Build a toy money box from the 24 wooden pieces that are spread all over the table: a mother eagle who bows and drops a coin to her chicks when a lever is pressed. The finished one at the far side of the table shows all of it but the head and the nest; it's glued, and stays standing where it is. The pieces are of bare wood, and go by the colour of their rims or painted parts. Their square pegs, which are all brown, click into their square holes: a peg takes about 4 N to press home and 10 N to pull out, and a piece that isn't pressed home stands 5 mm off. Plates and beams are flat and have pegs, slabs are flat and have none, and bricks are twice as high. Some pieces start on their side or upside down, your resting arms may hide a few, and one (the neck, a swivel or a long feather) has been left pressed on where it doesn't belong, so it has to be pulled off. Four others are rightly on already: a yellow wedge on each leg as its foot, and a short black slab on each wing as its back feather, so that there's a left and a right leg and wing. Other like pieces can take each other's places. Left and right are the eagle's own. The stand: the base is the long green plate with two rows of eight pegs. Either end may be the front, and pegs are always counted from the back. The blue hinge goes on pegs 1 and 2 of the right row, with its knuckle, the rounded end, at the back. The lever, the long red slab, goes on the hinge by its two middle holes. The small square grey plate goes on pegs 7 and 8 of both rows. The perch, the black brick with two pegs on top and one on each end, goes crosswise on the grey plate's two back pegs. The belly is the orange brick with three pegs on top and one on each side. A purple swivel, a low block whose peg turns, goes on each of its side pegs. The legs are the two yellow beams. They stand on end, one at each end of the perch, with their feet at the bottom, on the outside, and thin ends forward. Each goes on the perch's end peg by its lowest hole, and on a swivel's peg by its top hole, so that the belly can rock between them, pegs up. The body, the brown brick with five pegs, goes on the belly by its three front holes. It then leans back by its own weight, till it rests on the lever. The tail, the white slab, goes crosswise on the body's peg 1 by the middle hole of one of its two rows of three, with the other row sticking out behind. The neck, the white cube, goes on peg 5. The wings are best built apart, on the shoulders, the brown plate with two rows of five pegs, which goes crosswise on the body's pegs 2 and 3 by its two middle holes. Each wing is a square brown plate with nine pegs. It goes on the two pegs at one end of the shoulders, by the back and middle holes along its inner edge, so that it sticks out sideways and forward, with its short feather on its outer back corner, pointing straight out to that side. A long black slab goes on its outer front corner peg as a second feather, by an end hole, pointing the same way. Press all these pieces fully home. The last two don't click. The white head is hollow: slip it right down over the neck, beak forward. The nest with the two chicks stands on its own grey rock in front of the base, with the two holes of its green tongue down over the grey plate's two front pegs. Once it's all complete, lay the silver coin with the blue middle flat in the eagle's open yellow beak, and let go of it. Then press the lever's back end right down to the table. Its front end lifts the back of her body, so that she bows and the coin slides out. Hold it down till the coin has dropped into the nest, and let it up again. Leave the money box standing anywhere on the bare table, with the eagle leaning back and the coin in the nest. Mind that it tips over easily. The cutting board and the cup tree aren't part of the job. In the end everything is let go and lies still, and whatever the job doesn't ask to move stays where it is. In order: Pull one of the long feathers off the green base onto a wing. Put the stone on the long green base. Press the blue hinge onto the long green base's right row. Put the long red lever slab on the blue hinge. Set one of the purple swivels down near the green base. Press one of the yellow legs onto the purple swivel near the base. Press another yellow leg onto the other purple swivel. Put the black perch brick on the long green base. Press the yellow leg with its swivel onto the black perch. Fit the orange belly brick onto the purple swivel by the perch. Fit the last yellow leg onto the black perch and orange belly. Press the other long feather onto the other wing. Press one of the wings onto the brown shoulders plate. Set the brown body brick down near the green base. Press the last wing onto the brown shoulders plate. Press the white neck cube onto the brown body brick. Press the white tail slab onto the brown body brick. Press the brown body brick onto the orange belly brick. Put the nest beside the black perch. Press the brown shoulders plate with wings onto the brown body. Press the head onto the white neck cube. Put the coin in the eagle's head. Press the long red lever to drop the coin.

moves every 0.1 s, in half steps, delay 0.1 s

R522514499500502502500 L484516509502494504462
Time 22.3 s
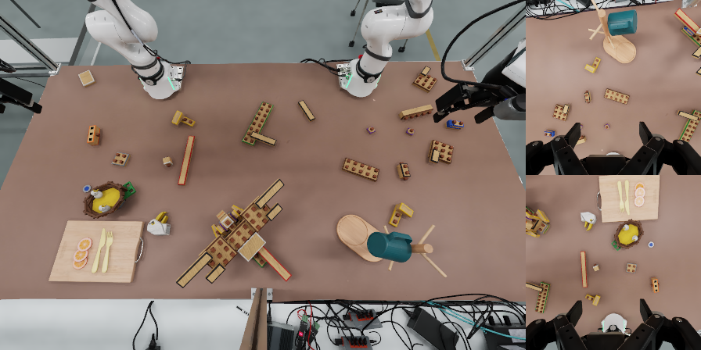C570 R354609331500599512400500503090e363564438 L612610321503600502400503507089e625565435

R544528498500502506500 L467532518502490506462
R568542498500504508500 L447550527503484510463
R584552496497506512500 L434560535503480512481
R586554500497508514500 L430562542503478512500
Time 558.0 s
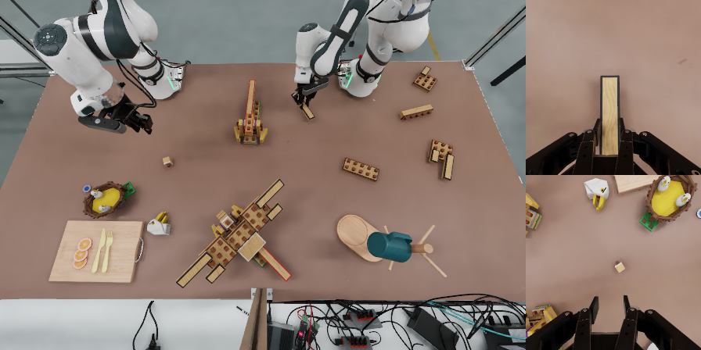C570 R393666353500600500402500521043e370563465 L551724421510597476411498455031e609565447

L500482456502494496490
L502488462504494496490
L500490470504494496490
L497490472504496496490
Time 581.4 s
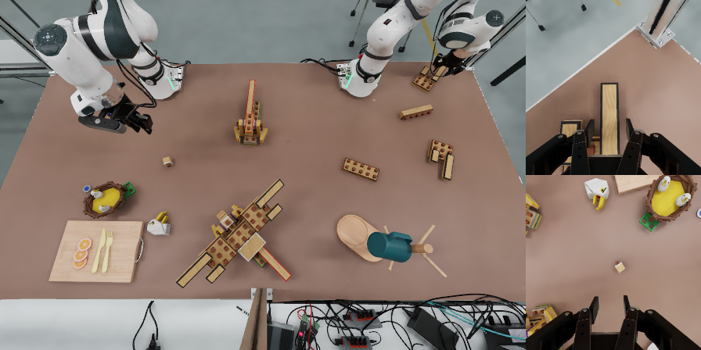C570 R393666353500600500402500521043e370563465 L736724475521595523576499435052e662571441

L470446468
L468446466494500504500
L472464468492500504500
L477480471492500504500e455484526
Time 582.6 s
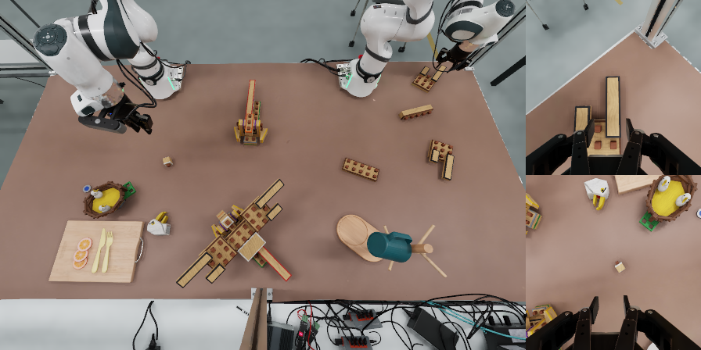C570 R393666353500600500402500521043e370563465 L731715471519596522576499436052e647565445

L506496498
L506498498
L504498498
hold
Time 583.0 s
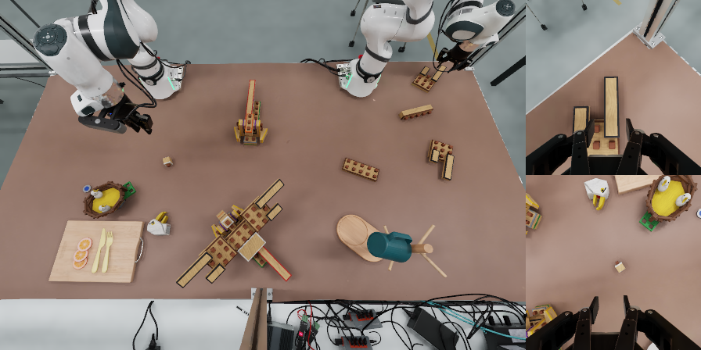C570 R393666353500600500402500521043e370563465 L731714471520596521576499435052e647565445

hold
hold
L505484486498500504500
L510470470498502508500
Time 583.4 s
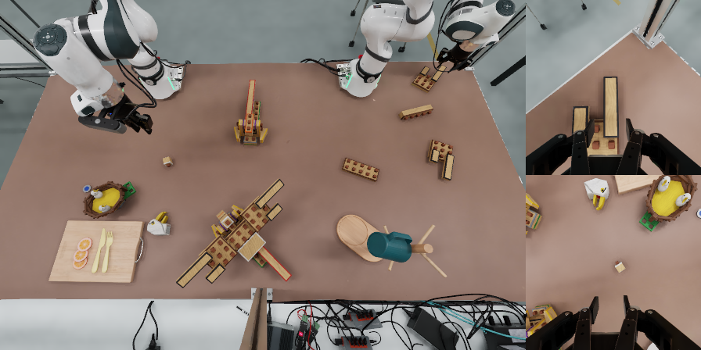C570 R393666353500600500402500521043e370563465 L732714471520596521576498435052e646565445

L517468445493504516500
L526470421491508522500
L530474419491508522500
L536478418489508519500
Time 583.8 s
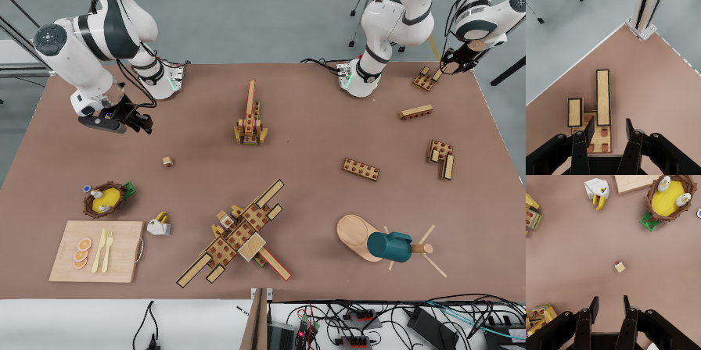C570 R393666353500600500402500521043e370563465 L733711463514598517575501433052e643565445

L538482418487508517500
L541484414485508517500
L541482406483510515500
L541478400483512513500
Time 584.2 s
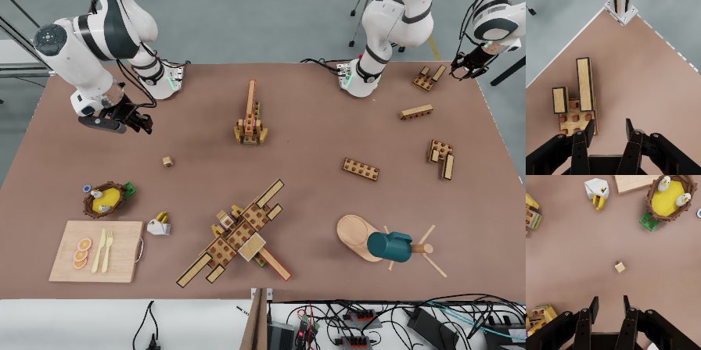C570 R393666353500600500402500521043e370563465 L737709451506599511571504430052e646565449

L539474400485512511500
L532454391486516509500
L526436383486518507500
L507414398492520502500
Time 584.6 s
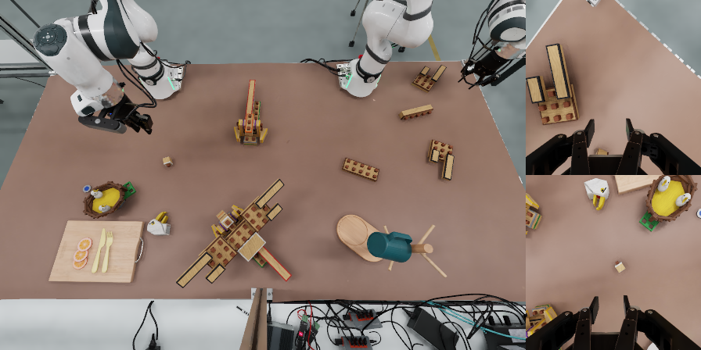C570 R393666353500600500402500521043e370563465 L741706436500600501566501425052e650566453

L498420432500516498500
L480404453508516492500e374502337
L455390476519516487500e325516317
L437372485525518481500
